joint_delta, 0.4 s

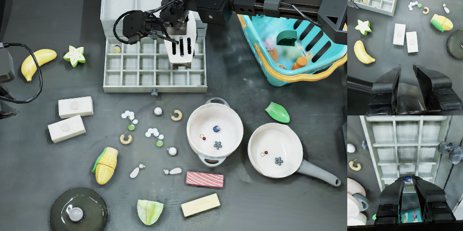R joints -25 32 -11 1 69 -26, 198 -27 49, -1 0 -100, 100 2 -1, 13. L joints 5 -55 62 8 56 -16, 43 295 136, 15 -44 -89, -95 -30 -1, 20. Camera -254 -2 850, 36 -1 -93, 0 -100 1

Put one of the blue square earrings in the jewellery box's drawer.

R500514505500486498487 L500500500500500500501
